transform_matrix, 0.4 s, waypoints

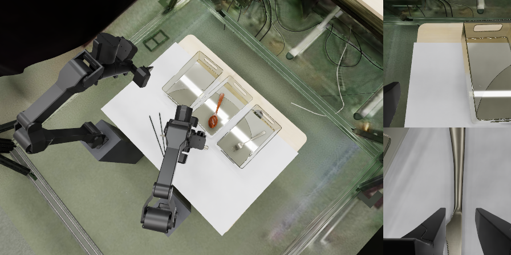R 277 -74 89, 12 -10 -99, -88 -47 -6, 22. L 355 229 278, 75 -1 -66, 0 -100 0, 86. Camera 207 -166 983, 14 13 -98, 70 -71 0
right matrix: 0.454 -0.883 0.119 0.277 -0.880 -0.465 -0.097 -0.074 0.141 -0.061 -0.988 0.089; gripper: 0.022
left matrix: 0.662 -0.004 0.749 0.355 0.000 -1.000 -0.006 0.229 0.749 0.004 -0.662 0.278; gripper: 0.086

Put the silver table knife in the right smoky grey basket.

right matrix: 0.454 -0.883 0.117 0.277 -0.881 -0.465 -0.091 -0.073 0.135 -0.062 -0.989 0.012
left matrix: 0.662 -0.005 0.750 0.355 -0.001 -1.000 -0.006 0.229 0.750 0.003 -0.662 0.278
